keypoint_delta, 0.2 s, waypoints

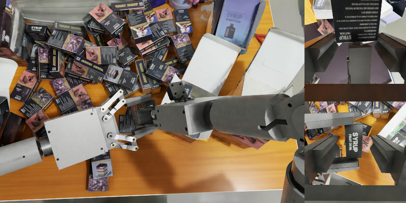R 15 502 122, -38 89 23, 91 32 26, 47. L 6 506 121, 89 27 37, -26 -36 89, 53. Camera 728, 2 96 28, 100 -2 0

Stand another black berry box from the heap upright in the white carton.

R494510502507502502493498498 L501502499502502491497498505
